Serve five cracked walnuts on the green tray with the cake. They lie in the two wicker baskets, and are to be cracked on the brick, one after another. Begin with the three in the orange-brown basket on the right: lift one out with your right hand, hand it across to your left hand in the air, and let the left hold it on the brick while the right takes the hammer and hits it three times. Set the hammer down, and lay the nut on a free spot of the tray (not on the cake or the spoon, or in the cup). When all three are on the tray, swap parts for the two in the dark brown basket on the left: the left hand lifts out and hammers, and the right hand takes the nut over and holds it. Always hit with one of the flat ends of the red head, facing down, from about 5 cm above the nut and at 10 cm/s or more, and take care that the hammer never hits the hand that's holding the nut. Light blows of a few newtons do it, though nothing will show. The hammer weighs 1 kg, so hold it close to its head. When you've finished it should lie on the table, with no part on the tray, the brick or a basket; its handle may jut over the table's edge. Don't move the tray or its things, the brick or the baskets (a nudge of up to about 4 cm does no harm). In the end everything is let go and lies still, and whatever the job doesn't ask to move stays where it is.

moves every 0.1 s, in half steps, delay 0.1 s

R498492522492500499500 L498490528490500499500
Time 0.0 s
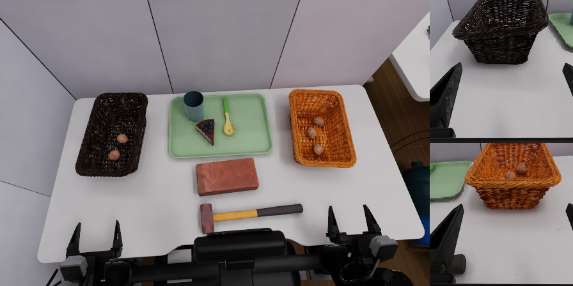C565 R589658276496496600600505504093 L422659266492499600600506508092

R497486544484500499500 L498480556480500499500
R499494544480500499500 L498492554476502500500
R496504548474498500500 L496498558476502500500
R492498556476496500500 L505488565480506499500
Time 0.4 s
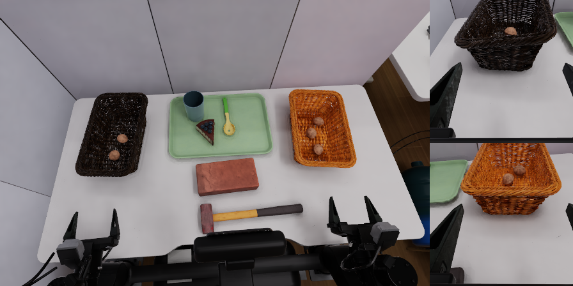C565 R589655282498502600600505502093 L421655274490506599599506509092

R493494564474498500500 L500482576476504498500
R497504544478500500500 L484496551480494501500
R501508544478502498461 L488494551486496501500
R494504552478498498461 L496486560492500499500
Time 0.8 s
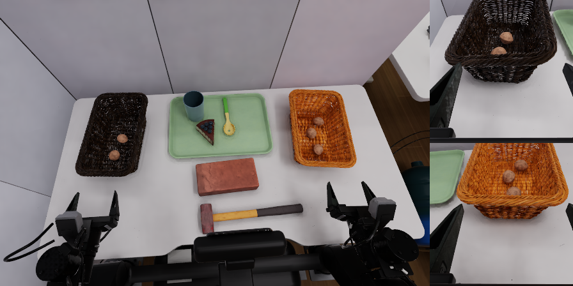C565 R589653291498515599600505502086 L421651285492515598600505507092

R493500562476498500475 L498478574492504499500
R495506542482498501494 L500494550492502499500
R497512542480498501500 L517496545492510501468
R498512548478498500500 L536488553494518502468
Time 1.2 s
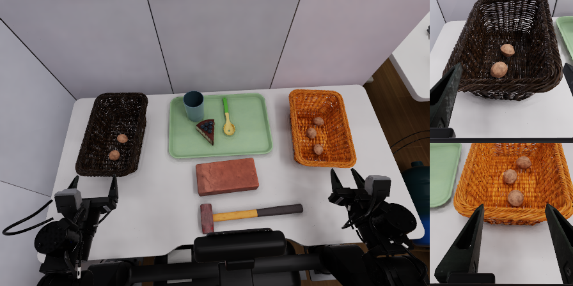C565 R588653300497526597600505502055 L420647295493518598600506506086

R498508558476500498500 L542482561496520500480
R498514558472500498500 L556492552494526502500
R496516558470498498500 L569498539492532501500
R496514548474498500500 L560500529494528502500
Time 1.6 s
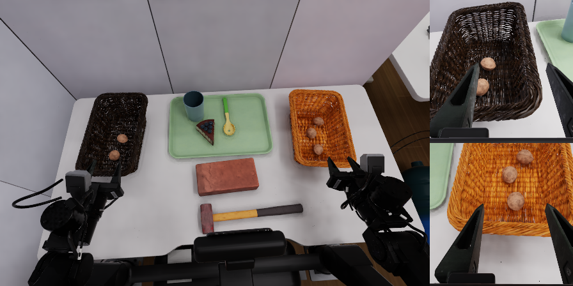C565 R588653309497539592600504501055 L429644304507519598600505492061

R498514548474498500500 L561500521496528502500
R500514550472498498500 L571502517496532502500
R501510542478498498500 L559502514496528502500
R499512542476498498500 L561504511494528502500
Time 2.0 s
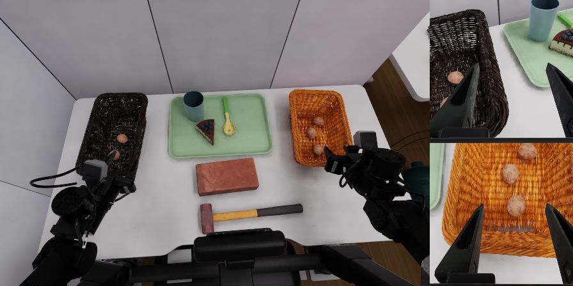C565 R588654318497554584600504501055 L441643308525521594596505473061

R499512544472498498500 L570504509494532502500
R499506540478498498500 L560504508496526502500
R499512540476498498500 L560510508496526502500
R501514542472498498500 L572510505496532502500
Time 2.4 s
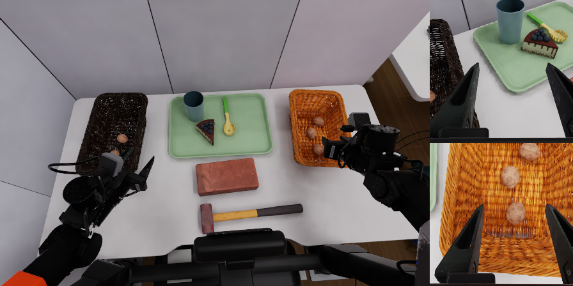C565 R588656325497566575600502502055 L452643309541523588590505456061

R501508538478498498500 L560508504496526502500
R501514538476498498500 L560508504496526502500
R501516538472498498500 L570510503496532502500
R501512538480500499500 L558510502496526502500
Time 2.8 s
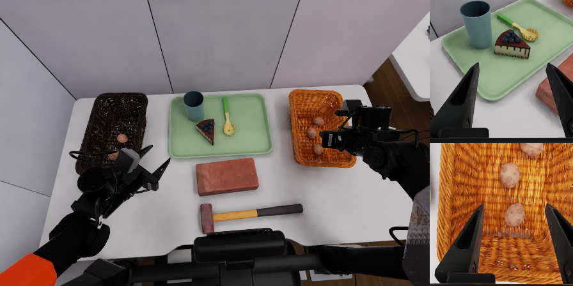C565 R588657331497577563600501503055 L464644310557525578580504440061

R501520536476500500500 L560512502496526502500
R501524534470498500500 L570512501496532502500
R501518534478498498500 L558512502496526502500
R502528530478500498500 L560514502496526502500
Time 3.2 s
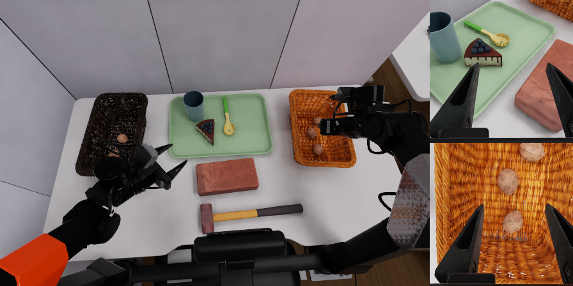C565 R589658338498586552600501503055 L476645310570526566568503427061

R500532528472498498500 L570512499496532502500
R500526528478498498500 L558512500496526502500
R500536526478500498500 L556516502496524504500
R501540518476500498500 L560516498496526504500
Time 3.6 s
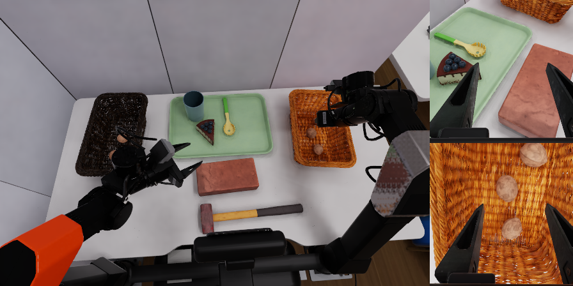C565 R589662342498592539600500504055 L487645310581527553554502416061

R499536520478500500500 L560514498496526502500
R499528514484500501500 L536512499496516502500
R499528510488500501500 L528512500496512502500
R500526504488500499500 L530508498498514502500
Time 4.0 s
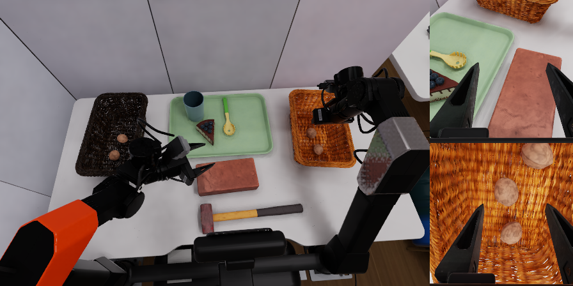C565 R589667345499596527600500504055 L496647310587528541543501410061

R500524502490500499500 L530506498500514500500
R500520502490500499500 L526508498498512502500
R500516502492500501500 L520508499498510502500
R500514504494500502500 L520504499498510500500
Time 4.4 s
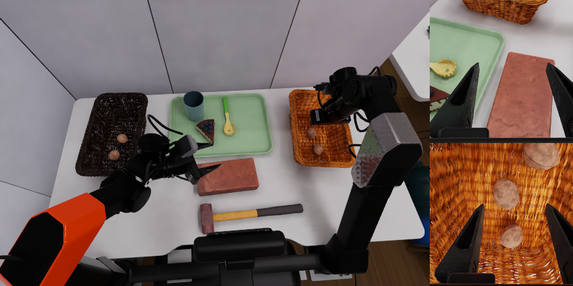C565 R589671345499598521600500504055 L500647310589528534536501407061

R500514502494500500500 L518506499498508500500
R500514502494500500500 L518506497500508502500
R498512502494500500500 L516506497500508502500
R498506500 L510504497498506500500
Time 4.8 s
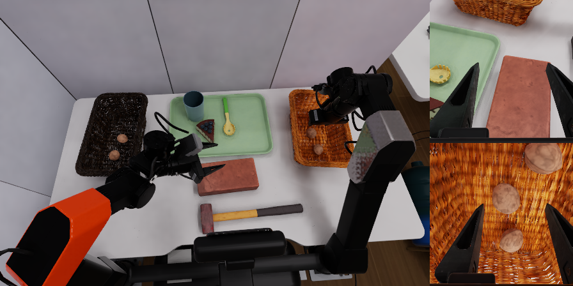C565 R589673346500599517600500504055 L504648310591529530532500405061

L504504498
hold
hold
hold
hold
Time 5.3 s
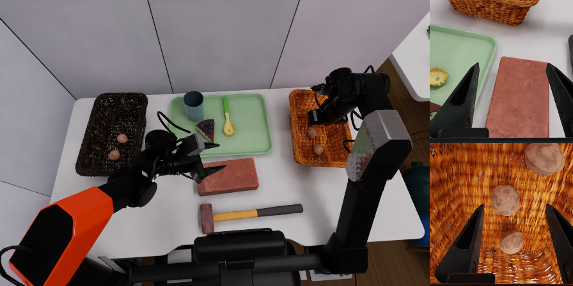C565 R589674346500599515600500504055 L504648309591529529530500405061

R494512500506486502500
R488526499512472503500
R489538489508476503500
R491534489508484501500
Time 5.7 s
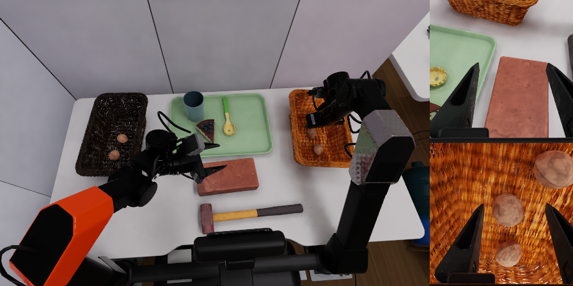C565 R588679347497598519599500515055 L504648309592529528530500404061

R494528494506490500500
R494524494
R496512498500498502460
R496504498500498502460
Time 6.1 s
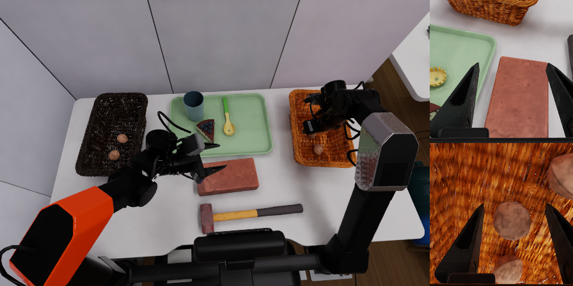C565 R588684346496598522598499521048 L504648309592529528529499404061

R498502498500498500460
R498502498500500500470
R498502498500500500470
R498502498500500502470
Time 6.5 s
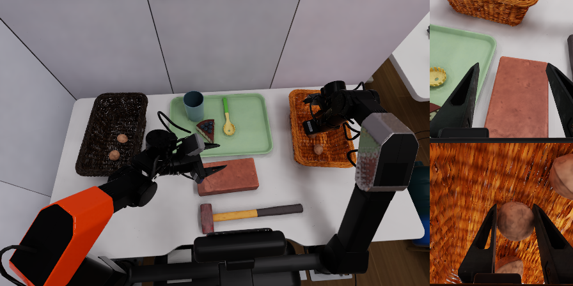C565 R588685346496598522598500521031 L504648309592529528529499404061

R492468497504498506490
R488432495507498509490
R478398494513498513490
R468380494517498517490
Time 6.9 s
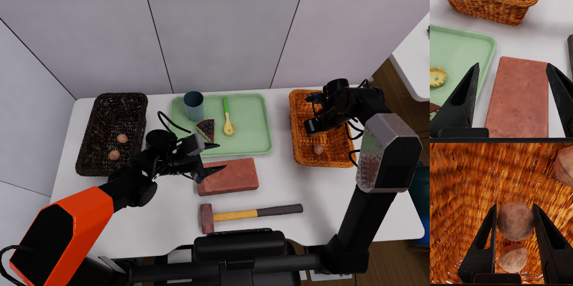C565 R586678344491597522597504522031 L504648309592529528529499404061

R449386482513498519490
R434396477508496521490
R428430471503496518490
R432460473499498516490
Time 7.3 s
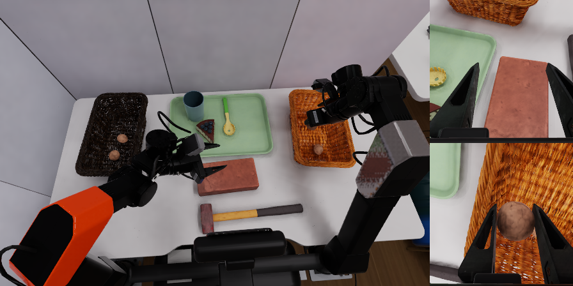C565 R575659341478594527596516525031 L504648309592529528529499404061

R432476469495496514490
R459486481497496508490
R457490483497498508490
R444494476495500512490
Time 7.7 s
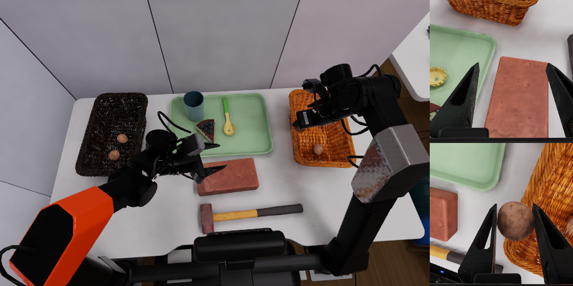C565 R564655336470592524594524526031 L504648309592529528529499404061

R428494467493496514490
R456494477495496508490
R457492479497498508490
R444494476495500512490
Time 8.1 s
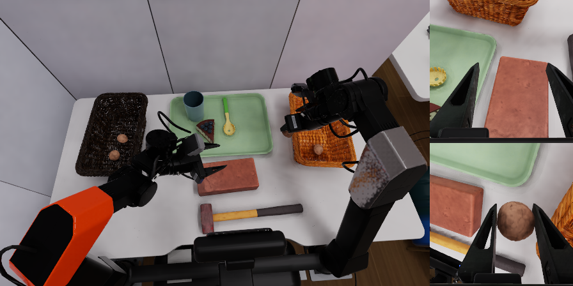C565 R554654331463591520591531525031 L504648309592529528529499404061

R426494466495496514490
R455496479497496508490
R458496477497496508490
R446496474495500512490
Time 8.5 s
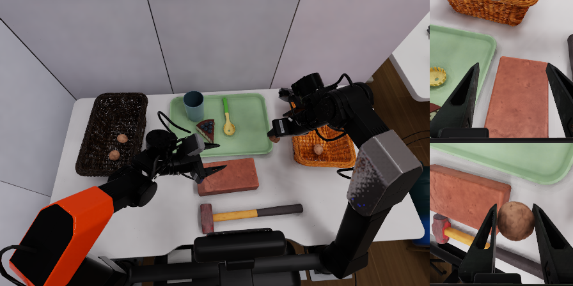C565 R543654327457589516589539525031 L504648309592529528529499404061

R428496467495496514490
R455496479497498508490
R457496479497498508490
R444496474495500510490
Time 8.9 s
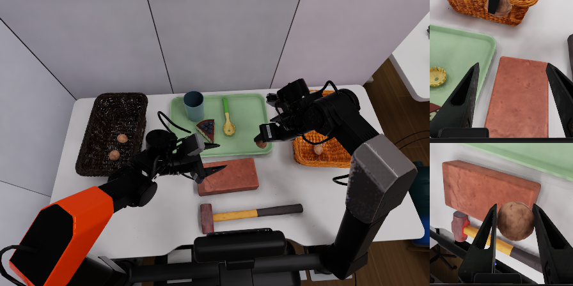C565 R532654322451586513586545525031 L504648309592529528529499404061

R432496467495496512490
R454496476497496508490
R467498484500498506490
R467498485500500506490
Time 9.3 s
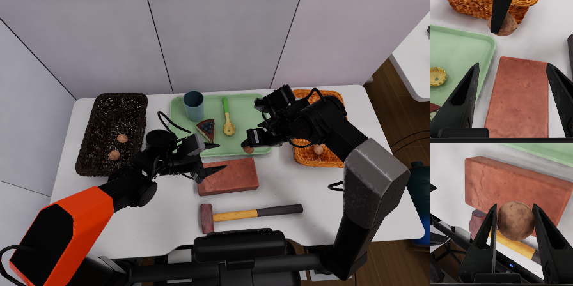C565 R522654317446583510583551524031 L504648309592529528529499404061

R465496483498498506490
R471496486498498506490
R477498490
R481498493500500504490
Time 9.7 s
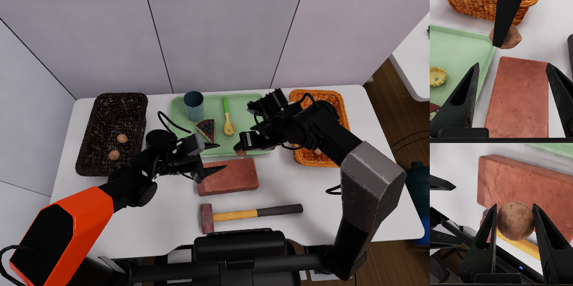C565 R517653315443582509581554524031 L504648309592529528529499404061

R484500493
R486500493498500504490
R484500493
R484500493
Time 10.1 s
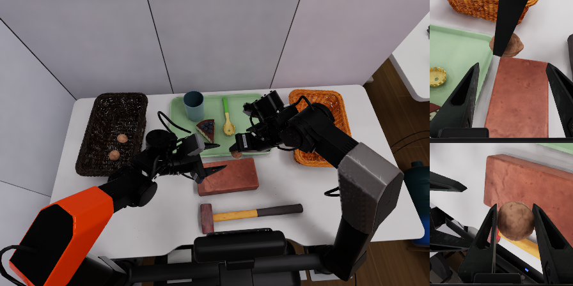C565 R514653313441580508580556523031 L504648309592529528529499404061

R488500495
R494500498
hold
hold
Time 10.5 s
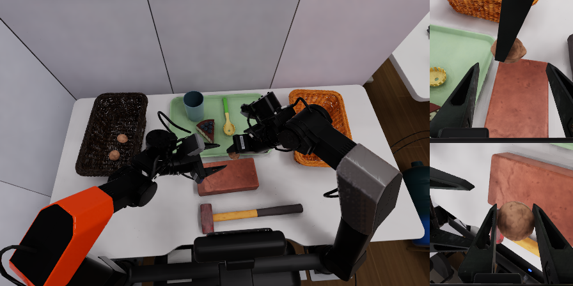C565 R512653312440580507579557524031 L504648309592529528529499404061

L523508508
L545514517
L553522516
L547524516
L535518511
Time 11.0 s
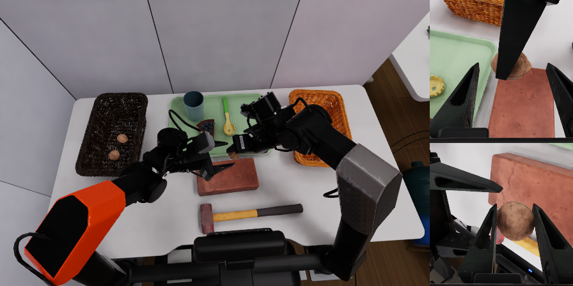C565 R512653312440580507579557524031 L511650312592529528529500404061

L529514508
L518508503500500500460
L510504501500500500460
L504500500500500500460
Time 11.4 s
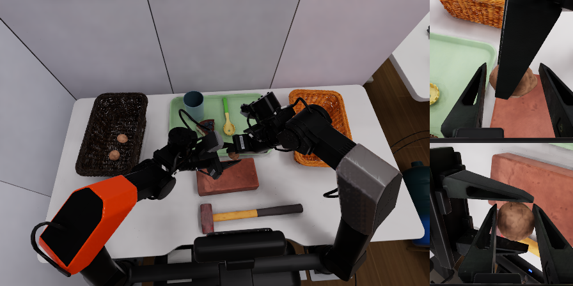C565 R512653312440580507579557523031 L516652313592529528529500404043

L502500500500500500462
L502498500500500500462
L502498500500500500462
R500498500500500502524
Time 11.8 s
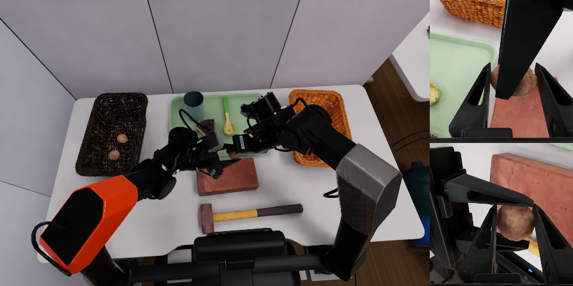C565 R512653312440580507579557523031 L516653313591530527529500404040

R502498500500500502524
R502498500500500500520
hold
R515480493502494500500
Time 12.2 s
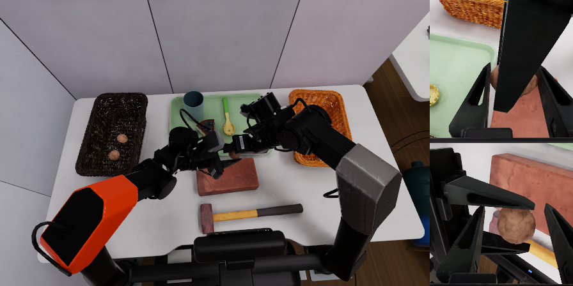C565 R512653312440580507579557523053 L516652313592529527529500404039

R527462488506488498500
R522462474512478499500 L496506498
R513470461518470497500 L490510495
R500488450518468495500 L487516491
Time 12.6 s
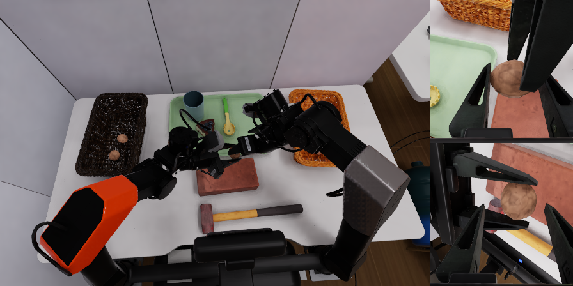C565 R515648309441581505576554535053 L516652313592529528529501404039

R490498447518466495500 L485518491
R484510447516466495500 L483518491
R482516448516466495500 L481518491
R480520448518464495500 L481520491
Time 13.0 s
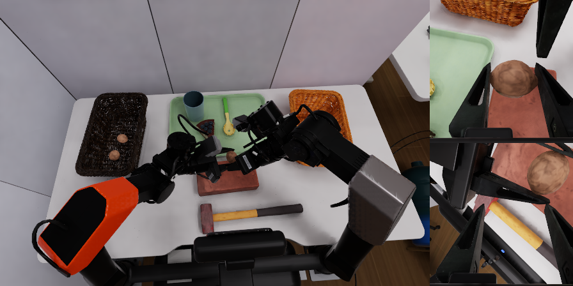C565 R513649299443582501567546559053 L514656311592529527529500404039

R482524450518466495500 L481522489
R483528455517466493500 L479524488
R485530455517464493500 L479526488
R483534459516464495500 L479528490
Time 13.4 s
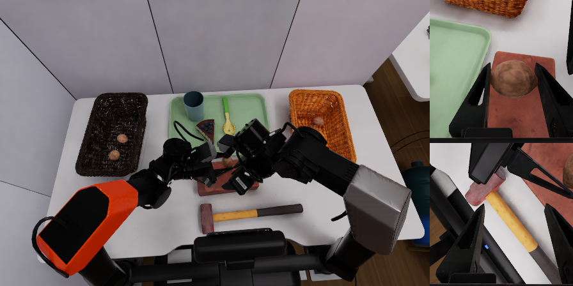C565 R509654290446584498551535579053 L511660309592529527529499404039

R485538461517466493500 L481528491
R487540463517466493500 L482530493
R485542463517466493500 L482532493
R487548465517466493500 L484534493
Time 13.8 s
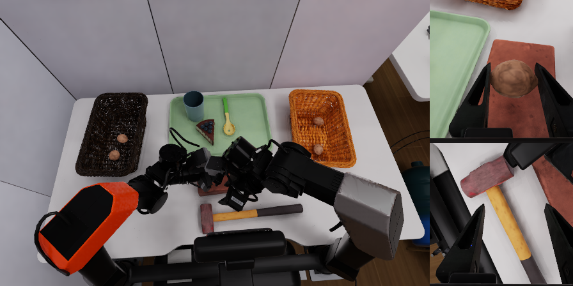C565 R506661283450586496531522592053 L508664307592528528529500404039

R487548465517464493500 L486536493
R490548469517468493500 L488534495
R490542473512474495500 L490532497
R494536479510478495500 L492528497
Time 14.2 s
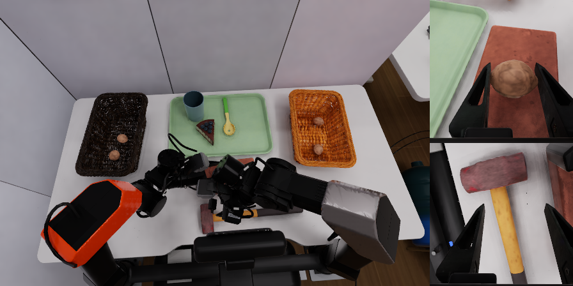C565 R503668277453588496509510599053 L507670306592529528529500404039

R497522490506488496500 L494518500
R499520490504490496500 L494516500
R497518490504488496500 L496512500
R497520488504488496500 L496514500
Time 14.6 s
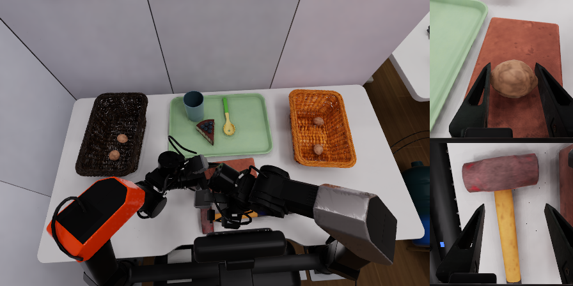C565 R502672275455589496500505600053 L506673306592529528529500404039

R497520492504490496500 L496514500
R499518492504490496500 L496514500
R499518492504490496500 L494514500
R499518492504490498500 L494514500
